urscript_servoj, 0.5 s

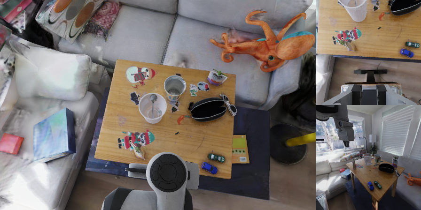R joints 1 -33 0 -156 1 124 46, 354 7 301, 1 2 -100, -1 -100 -2, 17. Camera 341 21 1028, 30 2 -95, 8 -100 0
servoj([0.0202, -0.5727, -0.0075, -2.7207, 0.0113, 2.1572, 0.8068])
rq_move(198)

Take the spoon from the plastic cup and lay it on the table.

servoj([0.0362, -0.1913, 0.0299, -2.4702, 0.0171, 2.2624, 0.8686])
rq_move(185)
